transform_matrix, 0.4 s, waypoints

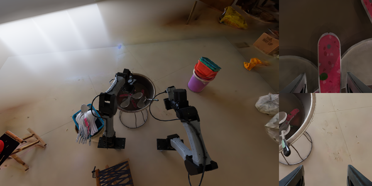R 243 -179 674, 70 13 -70, 30 -94 13, 52. L 406 97 488, 7 -28 -96, -45 -86 22, 47. Camera -133 8 1352, 52 2 -85, 3 -100 0
right matrix: 0.647 0.301 0.701 0.243 0.304 -0.944 0.125 -0.179 0.699 0.132 -0.703 0.674; gripper: 0.052
left matrix: 0.888 -0.454 0.066 0.406 -0.421 -0.863 -0.278 0.097 0.183 0.219 -0.958 0.488; gripper: 0.047

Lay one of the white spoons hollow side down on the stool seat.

right matrix: 0.300 0.381 0.875 0.238 0.423 -0.875 0.236 -0.131 0.855 0.300 -0.423 0.683
left matrix: 0.893 -0.444 0.068 0.407 -0.414 -0.873 -0.257 0.095 0.174 0.202 -0.964 0.476; gripper: 0.004
